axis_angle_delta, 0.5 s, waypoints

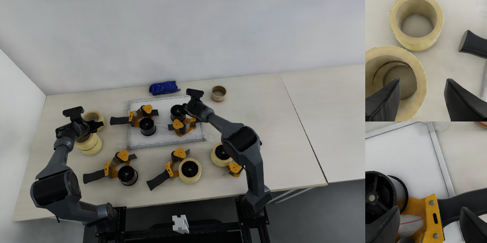R 446 -109 112, 44 -7 -90, -27 -96 -6, 64. L 374 386 157, 47 11 -88, 22 -98 0, 46. Camera -114 -22 1001, 50 -3 -87, -9 -100 -2

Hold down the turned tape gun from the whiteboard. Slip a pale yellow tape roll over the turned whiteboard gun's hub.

right position: -0.2 -1.0 1.1; rotation: 0.65 0.38 -0.66 37.4; gripper: 7.4
left position: 0.0 0.0 0.0; gripper: 4.6
